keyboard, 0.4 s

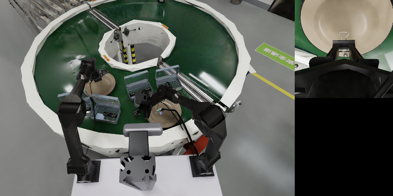R -63 792 417, -61 79 -1, -1 -2 -100, 20. L -341 773 644, -15 90 41, -93 1 -38, 19. Camera 877, -1 84 54, 100 2 0

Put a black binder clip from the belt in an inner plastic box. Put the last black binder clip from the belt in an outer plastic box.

R> d28 r17 w27 e10 l2 x20 L> a6 r41 s31 i1 e4 x19
